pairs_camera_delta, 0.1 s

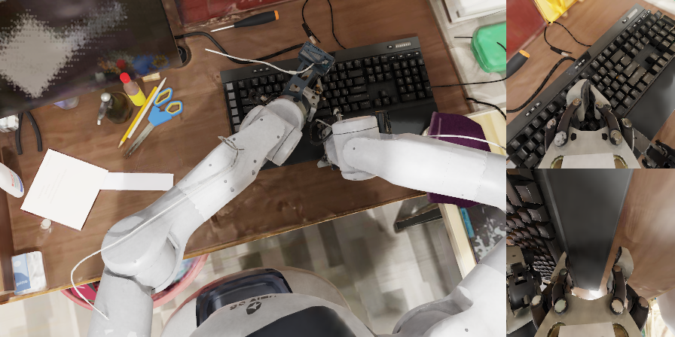R 161 -57 1096, -7 -9 99, 21 97 10, 64. L 139 -193 1091, 45 -54 71, 83 55 -10, 0. Camera 1081, 0 -22 -98

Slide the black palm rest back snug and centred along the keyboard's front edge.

R: position x=-1 y=-23 z=-8 rotation rx=+3.0 ry=-0.5 rz=+1.1 grip=-5 | L: position x=-6 y=+19 z=+23 rotation rx=-3.1 ry=-1.2 rz=+0.3
